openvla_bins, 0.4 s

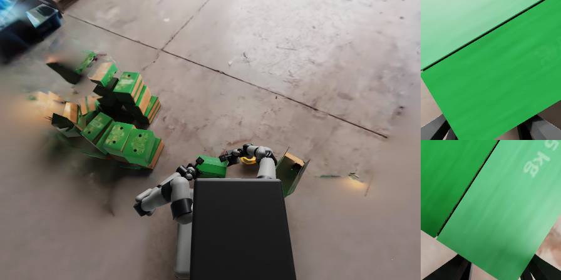R 119 162 1490, -39 57 72, -37 -82 44, 42. L -91 218 1464, 30 13 95, 76 57 -32, 51. Camera 1484, -1 -47 -88

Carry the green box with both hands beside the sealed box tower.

129 128 128 129 129 128 96 128 128 128 128 128 128 133
